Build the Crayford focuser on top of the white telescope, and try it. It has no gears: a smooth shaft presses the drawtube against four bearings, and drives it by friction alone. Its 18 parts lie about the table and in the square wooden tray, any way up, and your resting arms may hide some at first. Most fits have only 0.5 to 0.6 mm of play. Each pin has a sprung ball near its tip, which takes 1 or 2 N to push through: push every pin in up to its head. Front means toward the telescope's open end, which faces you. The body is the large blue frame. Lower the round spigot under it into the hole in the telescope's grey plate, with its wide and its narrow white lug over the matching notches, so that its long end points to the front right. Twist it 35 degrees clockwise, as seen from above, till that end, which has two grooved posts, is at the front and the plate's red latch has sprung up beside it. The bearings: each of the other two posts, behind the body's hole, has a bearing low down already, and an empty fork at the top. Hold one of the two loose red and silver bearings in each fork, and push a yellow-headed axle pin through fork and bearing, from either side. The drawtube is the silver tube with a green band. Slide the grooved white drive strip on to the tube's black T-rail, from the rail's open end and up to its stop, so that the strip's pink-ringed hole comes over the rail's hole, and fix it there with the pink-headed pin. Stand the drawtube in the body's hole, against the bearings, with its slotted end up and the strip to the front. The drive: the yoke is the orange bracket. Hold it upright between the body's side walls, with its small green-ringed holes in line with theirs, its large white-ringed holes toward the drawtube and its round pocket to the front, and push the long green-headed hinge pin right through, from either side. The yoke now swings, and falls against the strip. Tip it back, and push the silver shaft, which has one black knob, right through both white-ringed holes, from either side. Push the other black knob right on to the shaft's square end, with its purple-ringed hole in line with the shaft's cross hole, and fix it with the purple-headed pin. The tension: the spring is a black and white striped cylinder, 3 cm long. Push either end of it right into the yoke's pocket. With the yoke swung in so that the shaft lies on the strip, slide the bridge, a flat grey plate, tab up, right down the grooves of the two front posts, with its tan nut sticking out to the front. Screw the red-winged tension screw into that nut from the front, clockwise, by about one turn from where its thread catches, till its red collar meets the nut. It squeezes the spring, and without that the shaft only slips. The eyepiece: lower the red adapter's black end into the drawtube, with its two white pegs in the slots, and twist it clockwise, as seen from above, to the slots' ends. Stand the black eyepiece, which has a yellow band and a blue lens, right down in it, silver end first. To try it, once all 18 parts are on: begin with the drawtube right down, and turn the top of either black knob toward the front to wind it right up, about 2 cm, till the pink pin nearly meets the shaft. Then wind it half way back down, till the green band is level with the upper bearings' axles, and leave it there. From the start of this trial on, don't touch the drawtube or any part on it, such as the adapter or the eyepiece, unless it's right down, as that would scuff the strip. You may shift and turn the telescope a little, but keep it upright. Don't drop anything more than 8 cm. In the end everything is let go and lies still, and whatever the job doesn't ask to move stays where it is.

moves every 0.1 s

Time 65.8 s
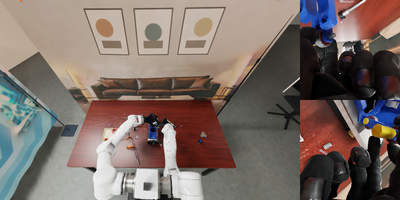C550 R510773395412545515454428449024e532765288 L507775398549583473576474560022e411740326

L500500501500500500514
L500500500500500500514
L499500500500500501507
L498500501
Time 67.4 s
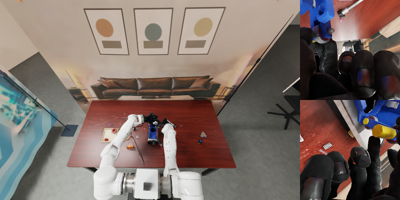C550 R510773395412545515454428448024e532765288 L508773399549583474576474560029e418747323

L498506498
L496505500
L496504500
L498502500
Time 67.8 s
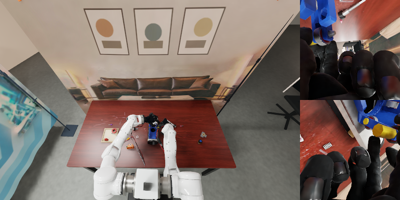C550 R510773395412545515454428449024e532765288 L507774398549583473576475560029e419749322

L499502500
hold
hold
hold
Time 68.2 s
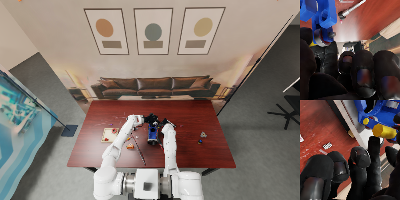C550 R510773395412545515454428449024e532765288 L507775398549583473576475560029e420749321

hold
L498494500
L497487499500500499500
L493479499
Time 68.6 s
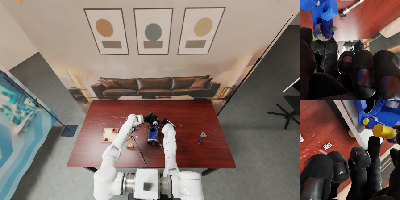C550 R510773395412545515454428449024e532765288 L507771398549583473576475560029e419749321

L489477500e480489504
L478481497500497501500e469490498
L466488494500495504500
L469495493500496504500
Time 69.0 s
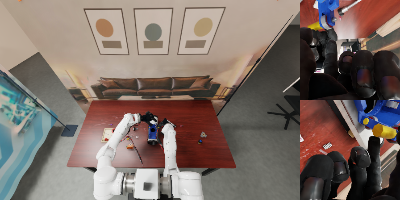C550 R510773395412545515454428449024e532765288 L499765396549583474574476563029e409746319

L470498492499496503500
L467497490498494503500
L462498490498493504500e465493480
L462499489499493504500e465490479
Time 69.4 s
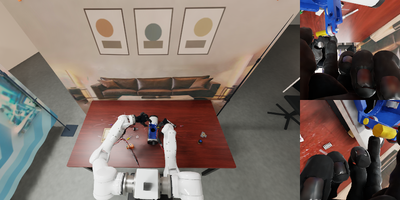C550 R510773395412545515454428449024e532765288 L487763393549584476569480569029e399745313

L461501488499493505500
L462502487498493504500
L462501488498493504500
L461501488498493504500
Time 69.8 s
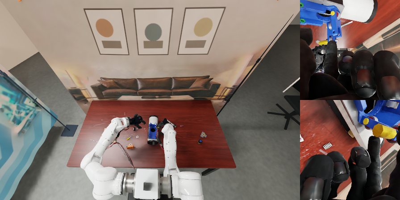C550 R510773395412545515454428449024e532765288 L473763389547586478563485576029e388742305

L462501488498493504500
L462502488498492504500
L462502487498492505500
L463502487498493505500
